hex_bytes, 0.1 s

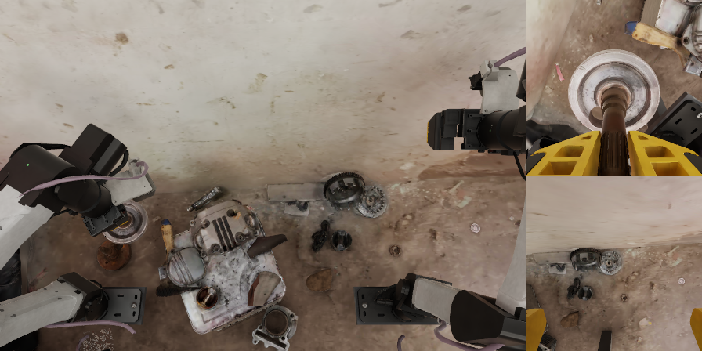R 342 593 301, 0 90 44, 100 0 -1, 94. L -303 712 194, -2 100 7, 55 7 -83, 17. Camera 893, -2 94 35, 100 2 0

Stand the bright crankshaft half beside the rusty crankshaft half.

80080080080080080000076E7408C77E08127E2FFF
